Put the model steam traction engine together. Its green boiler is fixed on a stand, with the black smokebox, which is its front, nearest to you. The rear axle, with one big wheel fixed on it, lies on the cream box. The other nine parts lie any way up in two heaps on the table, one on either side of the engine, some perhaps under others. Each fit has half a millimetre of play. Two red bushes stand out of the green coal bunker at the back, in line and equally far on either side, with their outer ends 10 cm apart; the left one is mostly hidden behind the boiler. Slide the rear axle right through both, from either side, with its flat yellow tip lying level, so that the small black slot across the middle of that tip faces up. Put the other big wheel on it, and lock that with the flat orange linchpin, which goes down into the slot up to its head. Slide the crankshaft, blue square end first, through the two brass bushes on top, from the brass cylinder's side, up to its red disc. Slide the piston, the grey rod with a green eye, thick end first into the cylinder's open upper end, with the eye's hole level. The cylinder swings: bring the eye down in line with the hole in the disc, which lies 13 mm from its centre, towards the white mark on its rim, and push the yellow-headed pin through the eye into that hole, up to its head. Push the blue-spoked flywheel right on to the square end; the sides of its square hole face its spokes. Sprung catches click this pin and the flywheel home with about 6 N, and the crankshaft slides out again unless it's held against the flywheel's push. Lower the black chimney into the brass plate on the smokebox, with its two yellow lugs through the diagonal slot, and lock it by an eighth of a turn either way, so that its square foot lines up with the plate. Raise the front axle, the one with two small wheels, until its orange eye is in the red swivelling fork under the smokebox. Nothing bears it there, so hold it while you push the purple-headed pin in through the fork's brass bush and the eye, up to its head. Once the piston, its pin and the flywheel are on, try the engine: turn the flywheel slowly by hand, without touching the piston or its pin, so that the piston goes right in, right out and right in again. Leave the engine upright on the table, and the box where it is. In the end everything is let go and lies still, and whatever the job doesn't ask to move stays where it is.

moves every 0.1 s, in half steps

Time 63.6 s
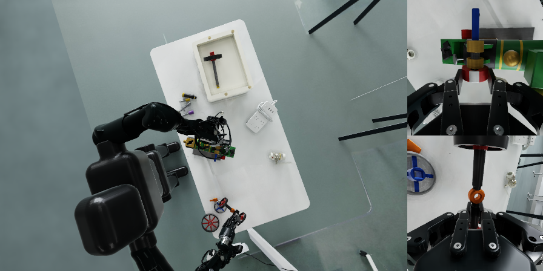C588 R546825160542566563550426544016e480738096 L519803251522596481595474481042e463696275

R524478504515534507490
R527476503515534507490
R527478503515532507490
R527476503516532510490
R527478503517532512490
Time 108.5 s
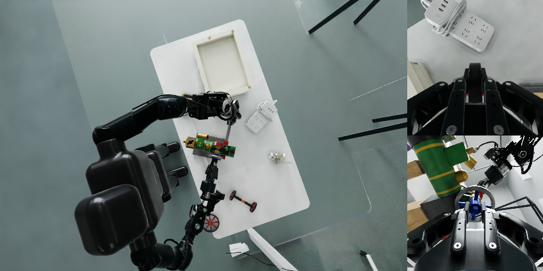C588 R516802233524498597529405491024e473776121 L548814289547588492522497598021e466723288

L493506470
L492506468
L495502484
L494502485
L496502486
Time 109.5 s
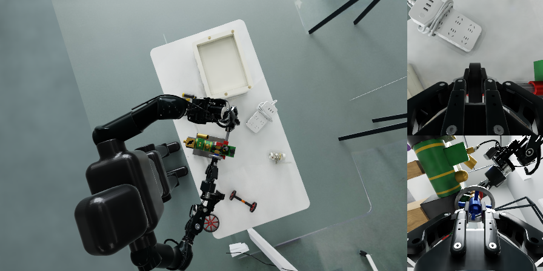C588 R516802233524498597529405491024e473776121 L546815280546588490522499597021e466720287

L496502486
L496502486
L495502484
L495502484
L497500489
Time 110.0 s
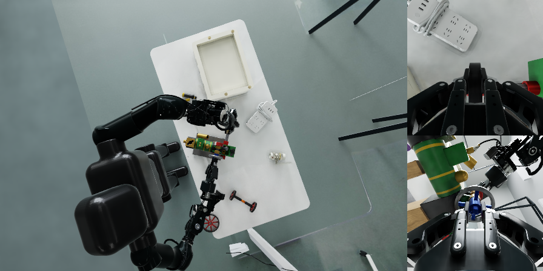C588 R516802233524498597529405491024e473776121 L545815277546588490522499597021e466719287

L497500491
L497502491e497506508
L497502491e497508508
L497502495
L497502495
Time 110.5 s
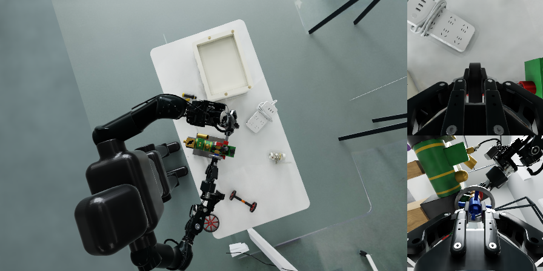C588 R516802233524498597529405491024e473776121 L545815275546588490523499597021e466720287

L495502490
L494502485
L496502486
L497502489
L497502491
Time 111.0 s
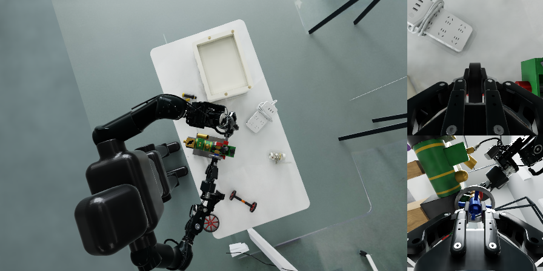C588 R516802233524498597529405491024e473776121 L544815273546588490522499598021e466719287

L497502491
L497502491
L499500491
L500500494
L499500496
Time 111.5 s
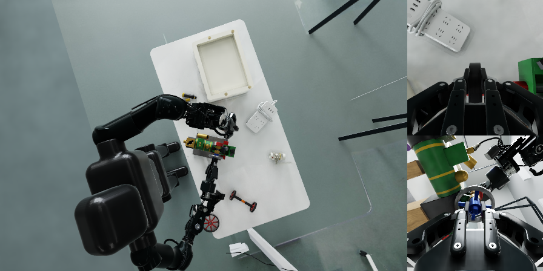C588 R516802233524498597529405491024e473776121 L544815272546588490522499597021e466719287

L497500495
L496500494
L495502496e497506509
L495504496e497508509
L496506494
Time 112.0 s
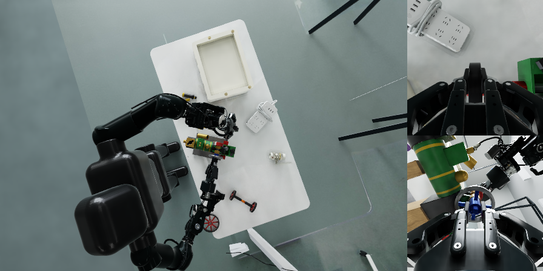C588 R516802233524498597529405491024e473776121 L544814271547588490522499597021e465719288

L497504495
L497502495
L497502491
L495502484
L495502484
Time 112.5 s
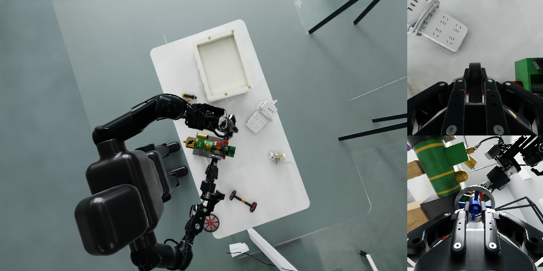C588 R516802233524498597529405491024e473776121 L543815270546588490522499598021e465719287

L495502484
L495502484
L495502484
L495502484
L495502484
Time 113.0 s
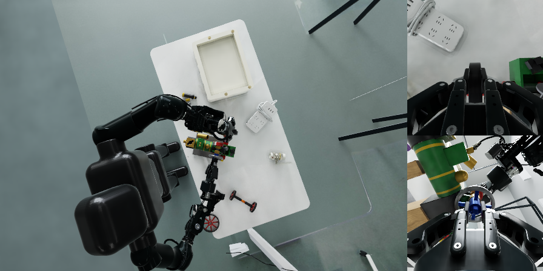C588 R516802233524498597529405491024e473776121 L543815267546588490522499598021e466719287

L495502484
L495502484
L496502482e499510504
L495502484e498510506
L495502484
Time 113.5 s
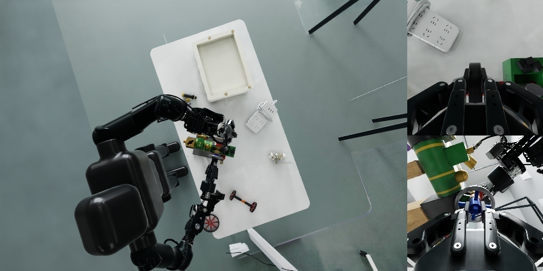C588 R516802233524498597529405491024e473776121 L542815263546588490522499597021e466720287

L495502484
L495502484
L495502484
L495502484
L495502484
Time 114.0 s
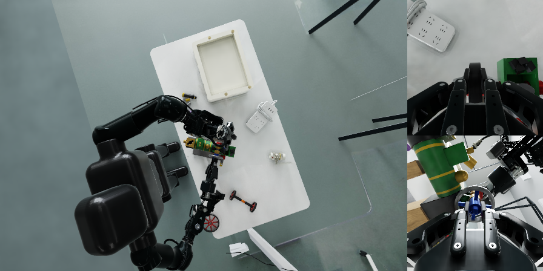C588 R516802233524498597529405491024e473776121 L541815260546588490522499598021e466720286

L497502489
L497502495e499508504
Le498508506
hold
hold
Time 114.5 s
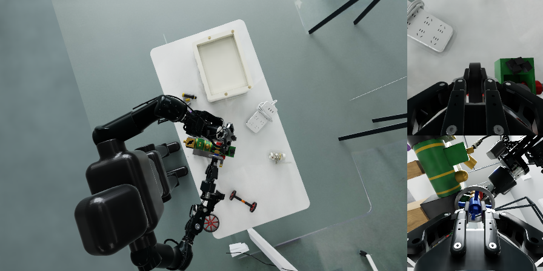C588 R516802233524498597529405491024e473776121 L541815259546588490522499597021e466720287

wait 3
L497500497
L497500495
L496502492
L497502491
L497502489
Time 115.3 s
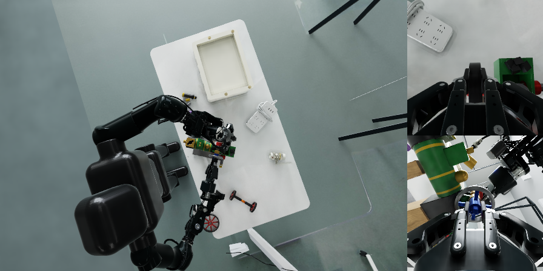C588 R516802233524498597529405491024e473776121 L541815258546588491522499597021e466720287

L496502488
L496500488
L497500491
L498502493
L498502493e499508504
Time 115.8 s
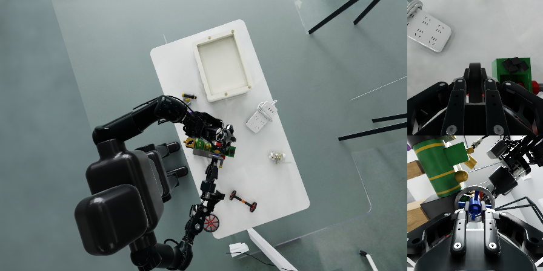C588 R516802233524498597529405491024e473776121 L541815257546588491522498597021e466720286

L498500493e499508504
L496502494
L496502494
L498502493
L497502495
L497502495
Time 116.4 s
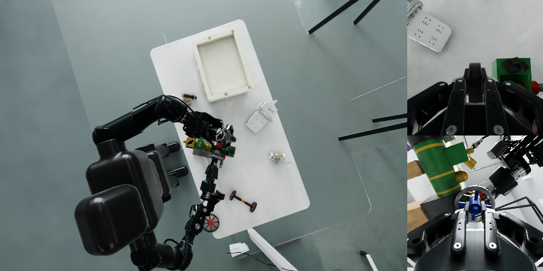C588 R516802233524498597529405491024e473776121 L541815257547588491522498598021e466721287

R497498501500498500515 L497500495
R497498501500498500515 L497500495
R502500501498500499511 L497502495
R503504499 L497502495
L497500495
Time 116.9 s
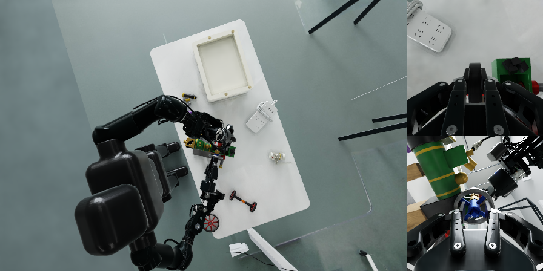C588 R515802234523498597530405491038e473776121 L541815257547588491522498598021e466721287

L497500495
L497502495
L497502495
L497500495
R494502473 L497500495
R487502445 L497502495
R486512428484502505500 L497502495
R489518427470504509500 L497500495
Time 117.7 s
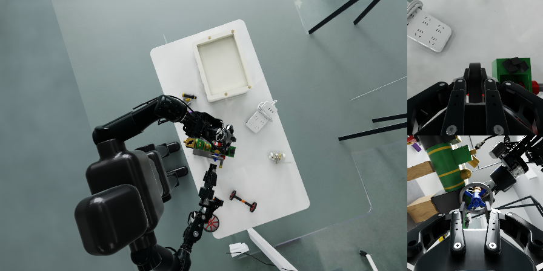C588 R514803224524506597532405498038e471771112 L541815257546588491522498598021e466721287

R493508451480504504500 L497500495
R493514451480504504506 L497502495
R493522439470504507506 L497502495
R496514454477502505500 L497500495
R497514453477502505500 L497500495
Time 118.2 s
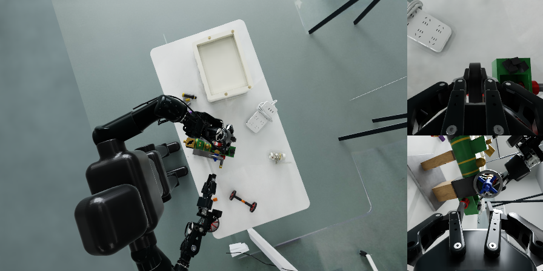C588 R513807211526527593536408516043e470760101 L541815257546588491522498598021e466721287

R495520439470504507500 L497502495
R497514453480502504500 L497502495
R497516453479502506500 L497500495
R497522440470504509500 L497500495
R498514455477502505500 L497502495
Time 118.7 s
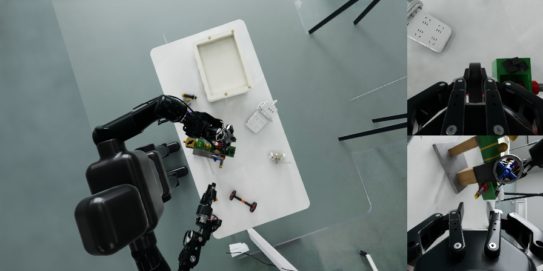C588 R513811198527549583542416535043e470749094 L541815257546588491522498598021e466721287

R496514454478502503500 L497502495
R497520440470504507500 L497500495
R498512455480502504500 L497500495
R500512456478502503500 L497502495
R499520441470504507500 L497502495
